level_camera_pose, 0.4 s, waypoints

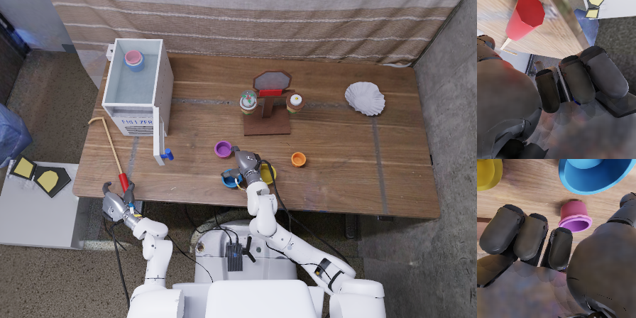R -18 1147 440, -41 90 16, -36 0 -93, 92, tips -63 -112 233, -66 -221 232, -22 -142 136, 2 -144 130, 17 -149 127. L -441 1170 363, -6 71 70, -100 0 -8, 63, tips -79 134 216, -80 209 217, -40 149 120, -16 154 117, 1 158 112. Camera 1221, 1 93 38, 100 -1 0
R496787360459590516464500407092t500500500i500500500m500500500r500500500l500500500 L390793341494571570400500492063t500500500i500500500m500500500r500500500l500500500

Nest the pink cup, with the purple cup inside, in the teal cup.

R494785377460590515463500407094 L390793341494571570400500492062
